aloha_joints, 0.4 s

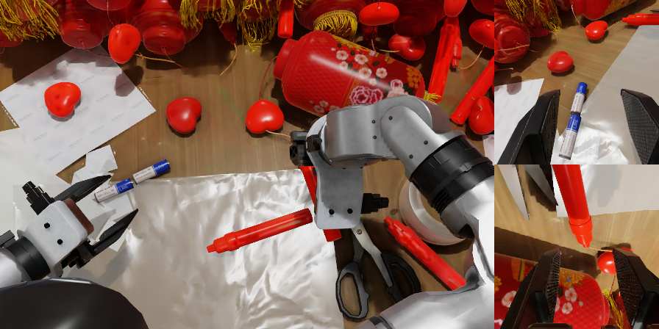R joints -65 -86 61 -3 -34 -52 44, 267 -216 63, 25 11 -96, 10 99 14, 39. L joints -34 74 -55 -39 -45 10 5, 247 22 90, 53 -77 -36, -84 -48 -25, 45. Camera 42 -97 751, 31 -5 -95, -18 -98 -1
[-0.601, 1.294, -0.952, -0.683, -0.790, 0.170, 0.085, 0.55, -1.139, -1.504, 1.058, -0.057, -0.601, -0.906, 0.762, 0.47]

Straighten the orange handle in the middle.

[-0.836, 1.090, -1.006, -0.747, -0.973, 0.580, 0.134, 0.55, -1.140, -1.502, 1.058, -0.054, -0.599, -0.907, 0.762, 0.48]
